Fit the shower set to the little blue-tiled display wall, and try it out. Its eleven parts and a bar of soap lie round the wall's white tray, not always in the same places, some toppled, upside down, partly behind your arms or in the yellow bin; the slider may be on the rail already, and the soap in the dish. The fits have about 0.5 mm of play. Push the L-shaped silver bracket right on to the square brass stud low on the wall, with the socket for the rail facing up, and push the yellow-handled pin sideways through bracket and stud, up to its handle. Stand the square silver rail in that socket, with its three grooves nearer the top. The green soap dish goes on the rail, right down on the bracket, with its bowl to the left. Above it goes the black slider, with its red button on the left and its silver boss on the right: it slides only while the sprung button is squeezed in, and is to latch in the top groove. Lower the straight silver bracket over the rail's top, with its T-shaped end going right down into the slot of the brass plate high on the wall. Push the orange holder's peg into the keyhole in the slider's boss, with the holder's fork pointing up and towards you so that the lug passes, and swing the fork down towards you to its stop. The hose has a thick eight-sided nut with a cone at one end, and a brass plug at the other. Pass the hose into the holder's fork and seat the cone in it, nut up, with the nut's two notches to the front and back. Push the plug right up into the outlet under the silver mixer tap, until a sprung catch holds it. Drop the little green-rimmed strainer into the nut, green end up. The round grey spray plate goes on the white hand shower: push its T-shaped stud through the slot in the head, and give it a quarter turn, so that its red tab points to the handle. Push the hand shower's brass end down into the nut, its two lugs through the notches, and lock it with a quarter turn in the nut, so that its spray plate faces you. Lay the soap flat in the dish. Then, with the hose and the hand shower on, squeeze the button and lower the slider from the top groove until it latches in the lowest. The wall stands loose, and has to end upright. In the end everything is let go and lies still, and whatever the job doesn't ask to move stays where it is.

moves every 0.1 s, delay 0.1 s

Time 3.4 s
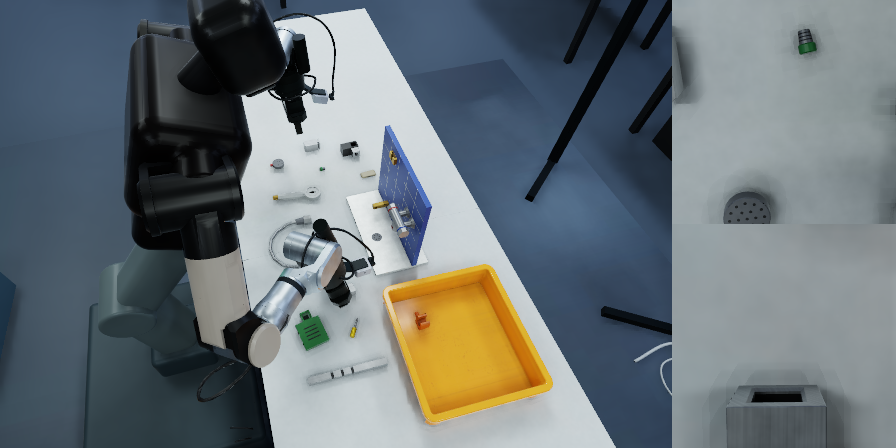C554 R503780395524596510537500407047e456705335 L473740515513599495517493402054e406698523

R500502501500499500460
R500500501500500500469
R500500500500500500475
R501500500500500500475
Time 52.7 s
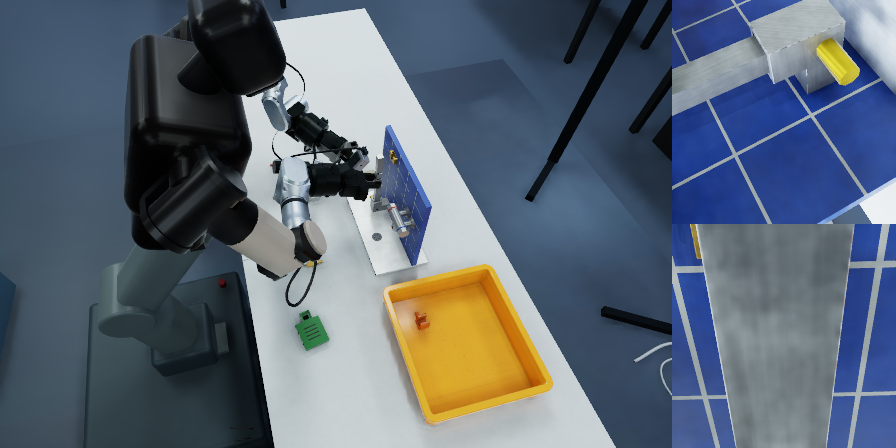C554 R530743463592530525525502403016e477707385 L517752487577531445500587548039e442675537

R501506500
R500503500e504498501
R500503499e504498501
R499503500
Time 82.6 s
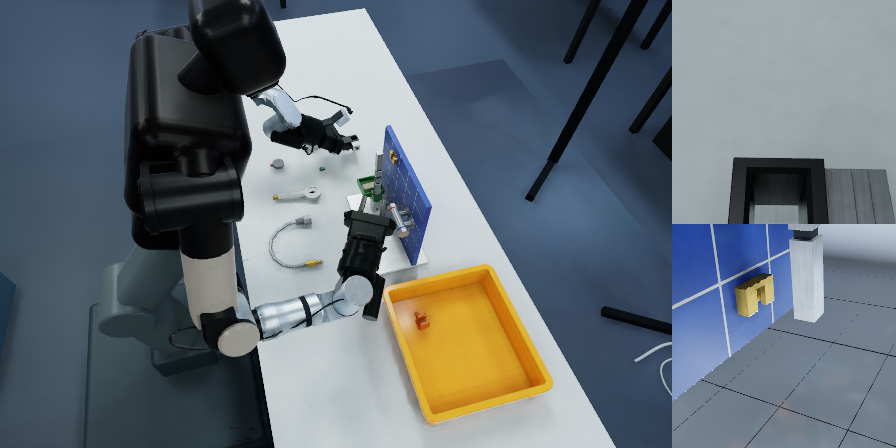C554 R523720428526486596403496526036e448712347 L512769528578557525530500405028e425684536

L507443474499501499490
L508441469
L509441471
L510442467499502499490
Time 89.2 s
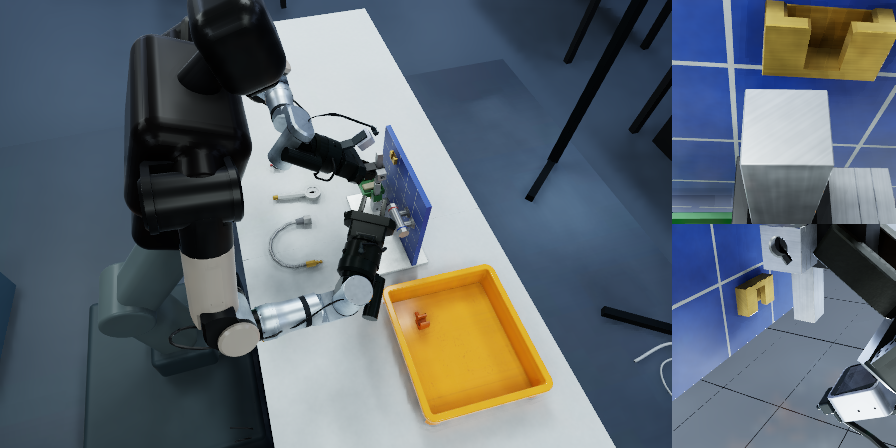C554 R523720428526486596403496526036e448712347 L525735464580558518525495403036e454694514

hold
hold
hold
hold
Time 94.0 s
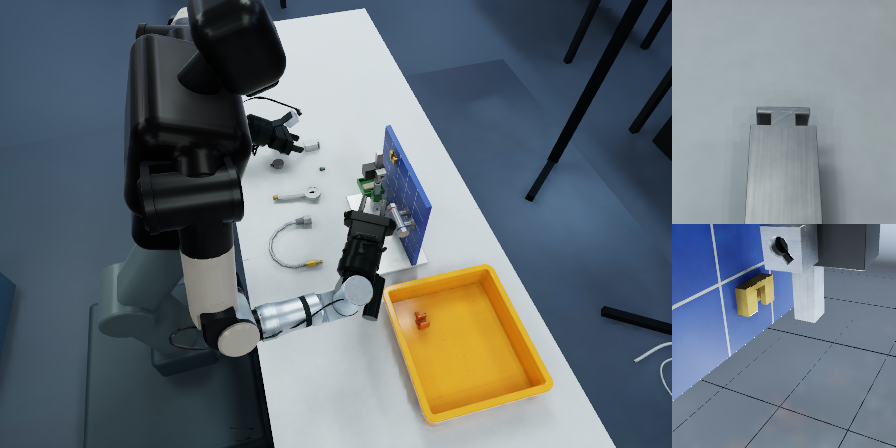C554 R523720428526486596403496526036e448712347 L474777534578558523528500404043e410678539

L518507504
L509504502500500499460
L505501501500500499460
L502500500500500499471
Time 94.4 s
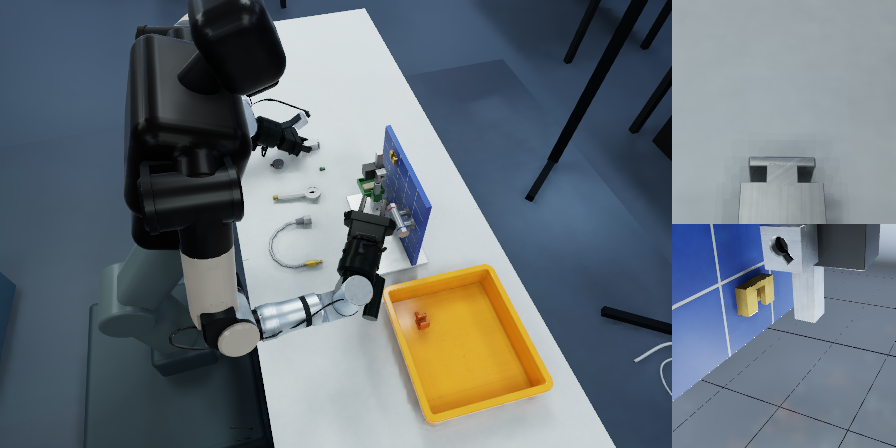C554 R523720428526486596403496526036e448712347 L479780535579557523527500404027e413682537

L502499500500500500475
L502499500500500500475
L502500499500500500475
L501500500
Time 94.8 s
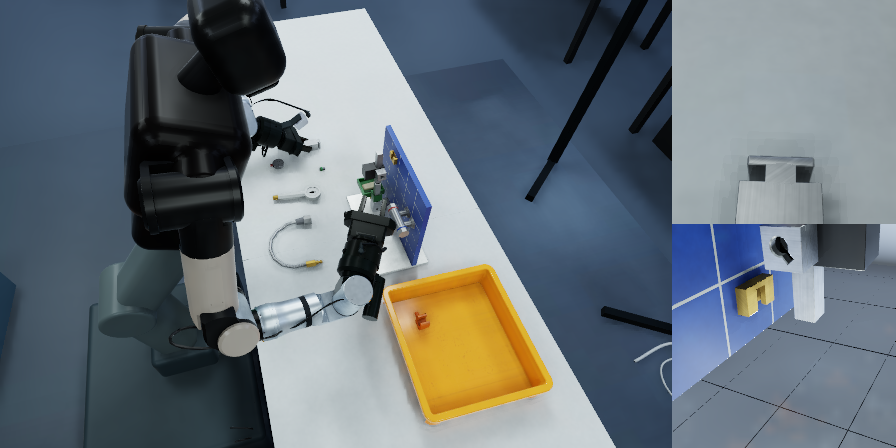C554 R523720428526486596403496526036e448712347 L479780535579557523527500404026e413681538

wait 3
L501490500
L501480500
L502467494
L502460486
L505459470
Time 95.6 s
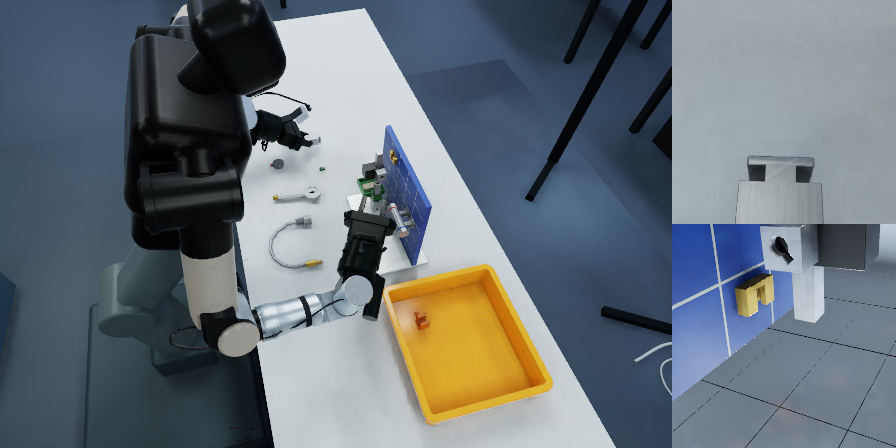C554 R523720428526486596403496526036e448712347 L480770532579557522527500404026e413675541

L508460458499500499490
L512461451497501499490
L516461453
L521461454
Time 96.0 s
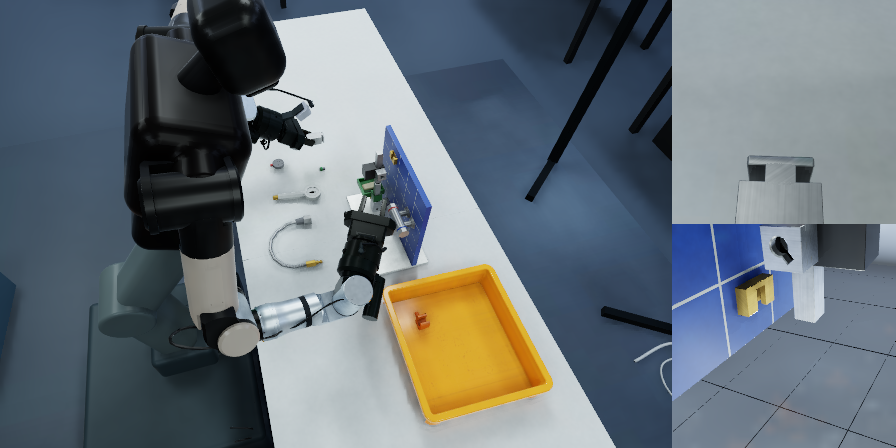C554 R523720428526486596403496526036e448712347 L484753515579557521526499404026e414670542

L525461453498500499490
L530462455497501498490
L533462457497501498490e523528487
L537463460e531531482
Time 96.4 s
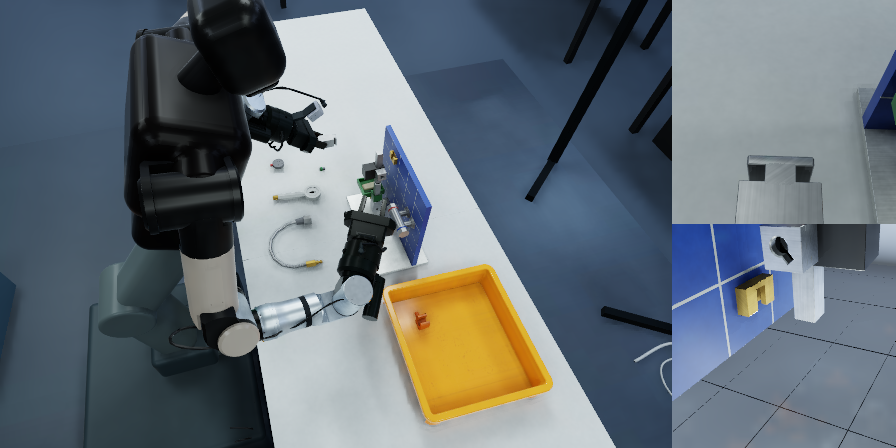C554 R523720428526486596403496526036e448712347 L494738496579558520526498403026e422677540

L539463461
L543463463498501498490
L546464465498501498490
L547466469
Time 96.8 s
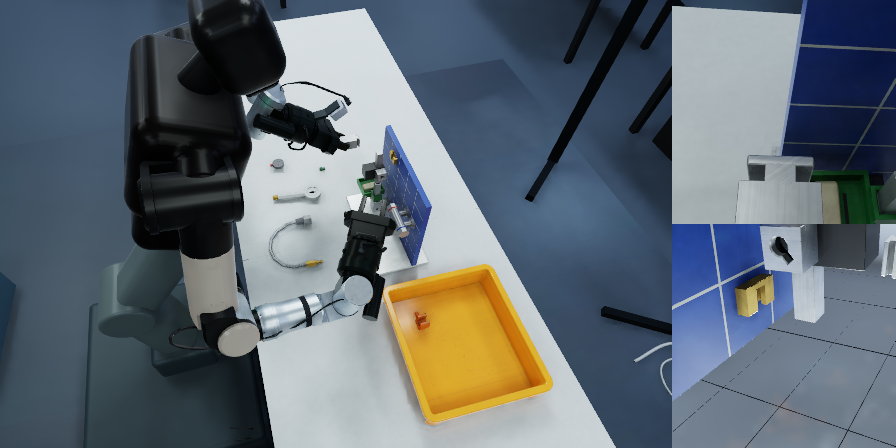C554 R523720428526486596403496526036e448712347 L510724480580558518525496403026e438688530

L547466469498500499490
L539475474e535504471
L532483479e525503475
L516501488
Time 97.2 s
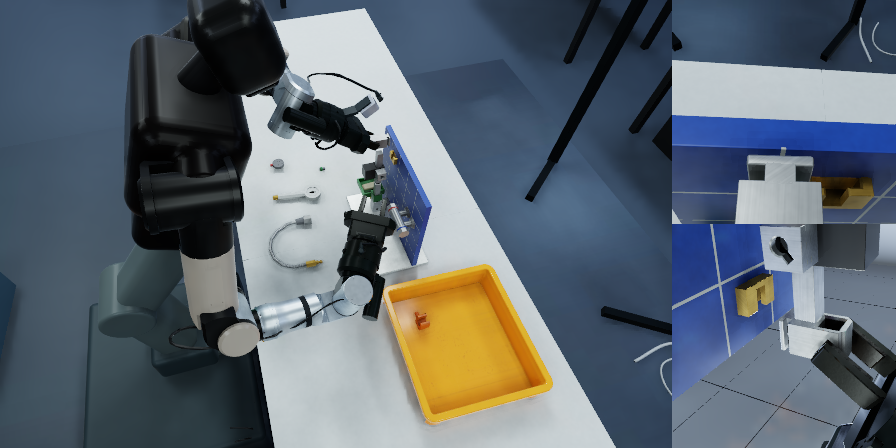C554 R523720428526486596403496526036e448712347 L528713469580557517525494403026e455690518

L505511496
L501510500
L500504502
hold
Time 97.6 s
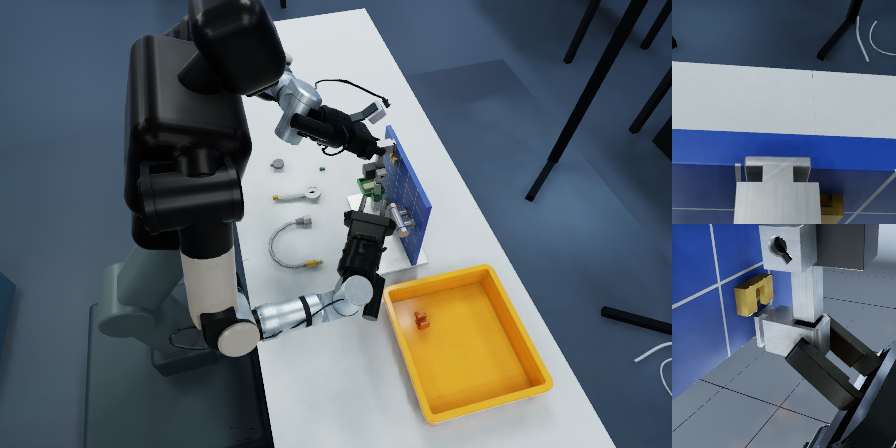C554 R523720428526486596403496526036e448712347 L530715466580558517525494403026e457692515

hold
L499501501500500499490
L498501501
L498501501500501499490
L498502500
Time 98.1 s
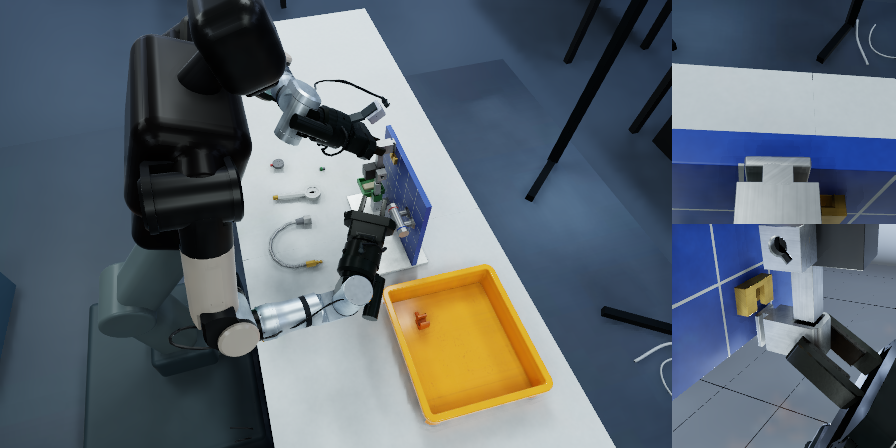C554 R523720428526486596403496526036e448712347 L530715467581557517525494403026e457692515

L498503500
L499503499
L499503499
L499504500
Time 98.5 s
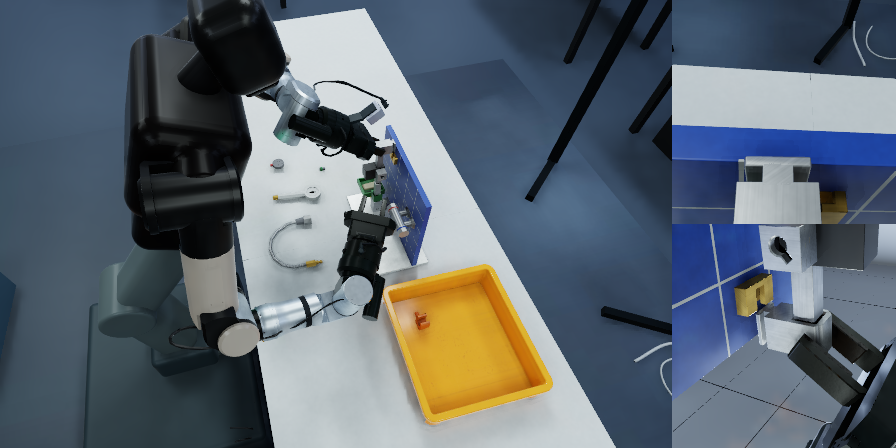C554 R523720428526486596403496526036e448712347 L530716467581556516524494403026e456692516

L499504500
L499503499
L499502500
hold
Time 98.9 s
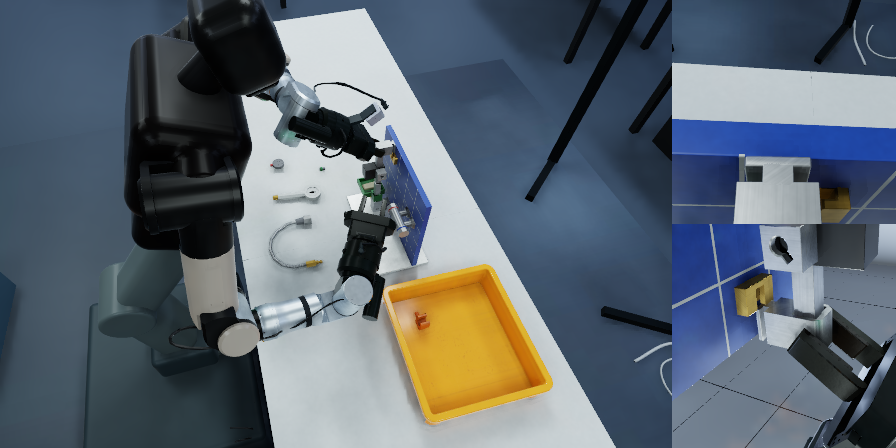C554 R523720428526486596403496526036e448712347 L530717467581556516524494403026e456692515

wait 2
L501500496502499500490
L502500492504499501490
L503499490504500501490
L503499492504500501490
L502499496
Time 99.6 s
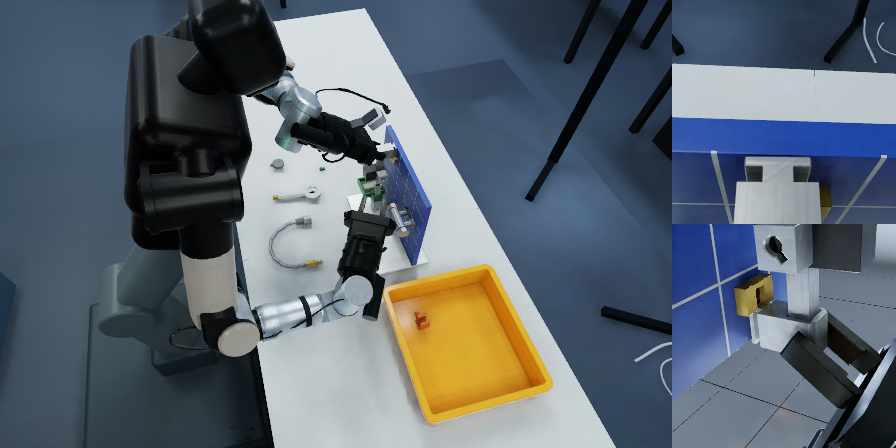C554 R523720428526486596403496526036e448712347 L531717464580556520525498403026e459693512

L501499498
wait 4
L499500500
hold
L499501500
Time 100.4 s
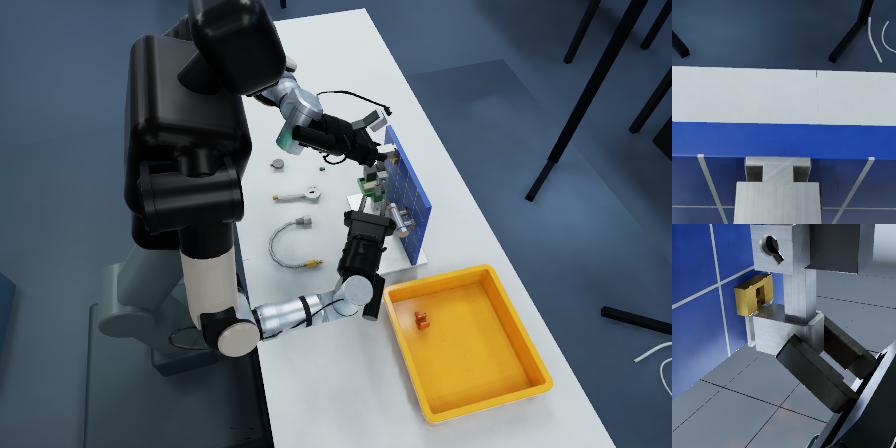C554 R523720428526486596403496526036e448712347 L531717463580556521525500403025e460693510

L499502500
L499503500
L499503500
L500503500
L500504500
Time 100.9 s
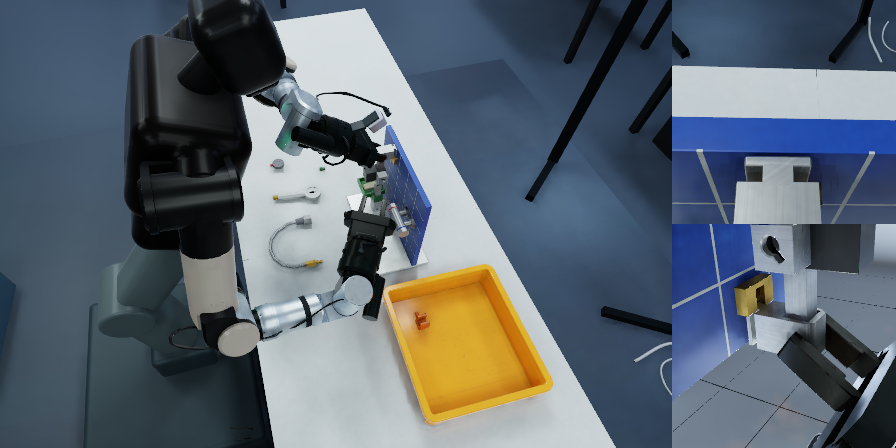C554 R523720428526486596403496526036e448712347 L531717463580556521525500403026e460693510

L500504500
L499504501
L499504501e494506499
L500504500e494506498
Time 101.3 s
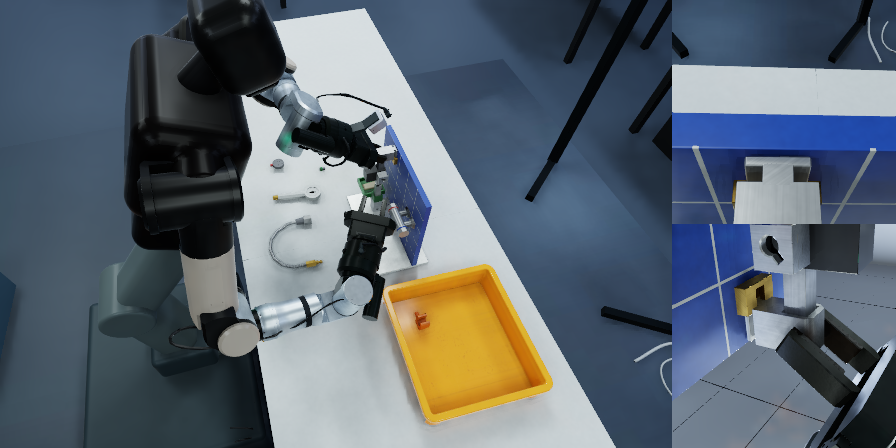C554 R523720428526486596403496526036e448712347 L531718463580556521525500403026e459694510

L500504500
L500503500
L499503500
L499503501
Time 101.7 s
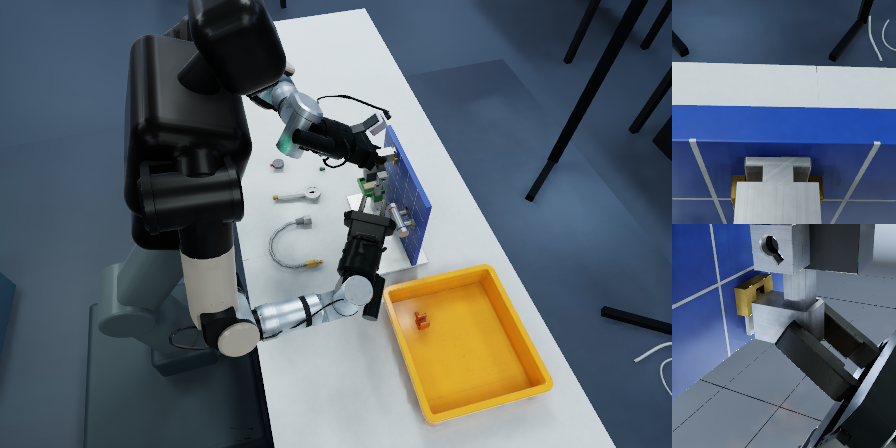C554 R523720428526486596403496526036e448712347 L531720463580556521525500403026e458695509

L500503501
L500504500
L500504500
L500503500
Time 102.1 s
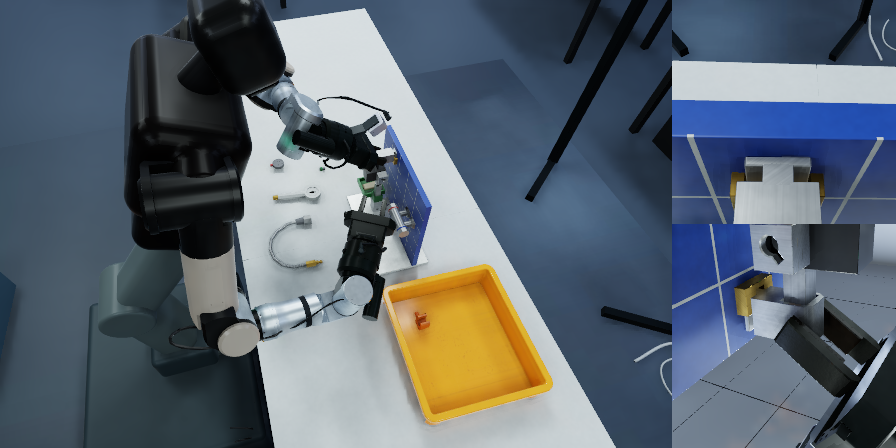C554 R523720428526486596403496526036e448712347 L531720463580556521525500403026e458695509

L499503500e494506498
L499503500e493507498
L500502500
hold
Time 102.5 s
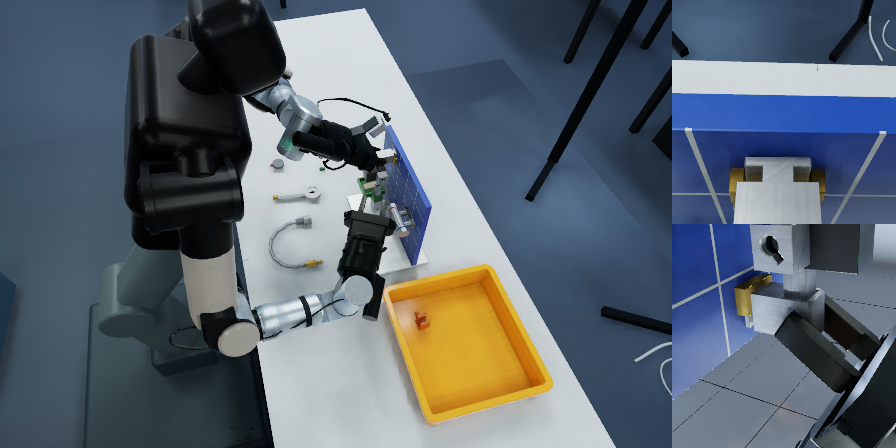C554 R523720428526486596403496526036e448712347 L531721463580556521525500403026e456697509

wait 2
L500501500500500500514
L500501500500500500512
L500501500500500500509
hold
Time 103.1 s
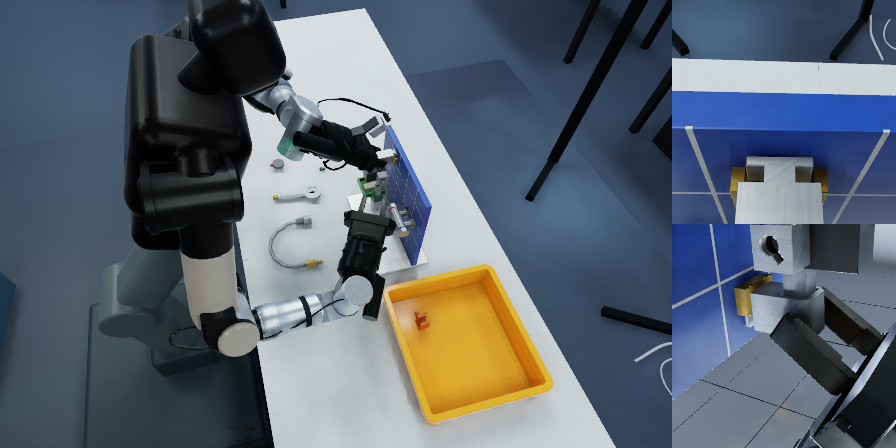C554 R523720428526486596403496526036e448712347 L531722463580556521525500403036e456697509

hold
hold
R501503496496497496512 L492494498
R503506491492494492512 L484489496
R508510485488490486507 L471489496499501503511
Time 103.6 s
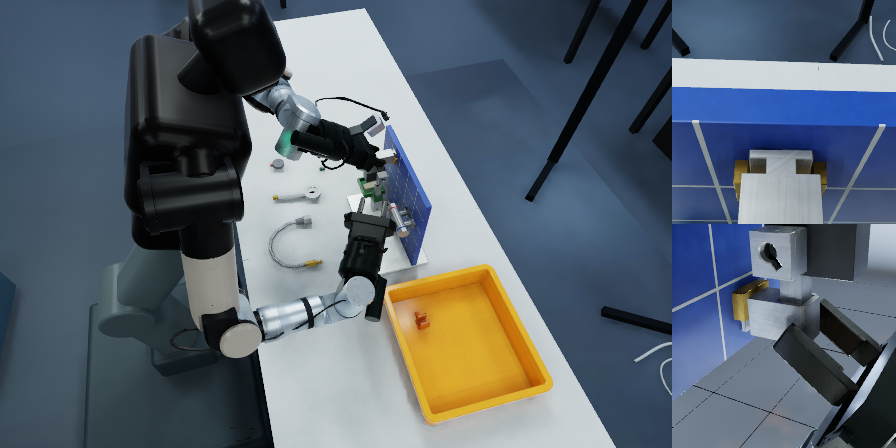C554 R523721427522489597403501523044e451711345 L529720463580556521525500403036e456697509

R510513480484486482500 L462490497498500506511
R514515475480483479500 L465514508496499513506e479511504
R515517472478482477500 L470536517494500518500e469511512
R515517471477481476500 L470544525494498521500
